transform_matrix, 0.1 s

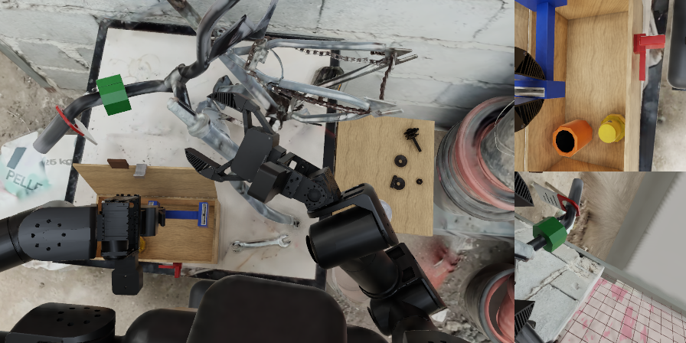R 376 140 394, 41 91 -4, 82 -34 46, 92. L 245 252 132, 24 2 -97, -7 100 0, 19. Camera 155 13 1051, 22 2 -98, 9 -100 0
right matrix: -0.403 0.820 0.405 0.376 0.221 -0.342 0.913 0.140 0.888 0.458 -0.043 0.394; gripper: 0.092
left matrix: -0.968 -0.068 0.240 0.245 -0.065 0.998 0.020 0.252 -0.241 0.004 -0.971 0.132; gripper: 0.019

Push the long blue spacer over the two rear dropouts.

right matrix: -0.404 0.820 0.406 0.376 0.221 -0.343 0.913 0.140 0.888 0.458 -0.043 0.394; gripper: 0.091
left matrix: -0.965 -0.064 0.253 0.248 -0.060 0.998 0.024 0.253 -0.254 0.008 -0.967 0.142; gripper: 0.000
